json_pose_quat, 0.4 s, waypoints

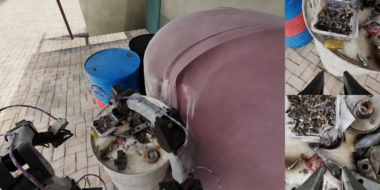R 363 47 167, 27 29 -92, 65 -76 -4, 20. L 267 316 162, 51 -54 -67, -69 -72 6, 23. Camera -128 -63 834, 70 -4 -72, -7 -100 -2
{"right": {"position": [0.363, 0.047, 0.167], "rotation": [0.091, -0.920, -0.337, -0.181], "gripper": 0.020}, "left": {"position": [0.267, 0.316, 0.162], "rotation": [0.175, 0.854, -0.327, 0.364], "gripper": 0.023}}

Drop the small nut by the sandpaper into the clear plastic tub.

{"done": true}
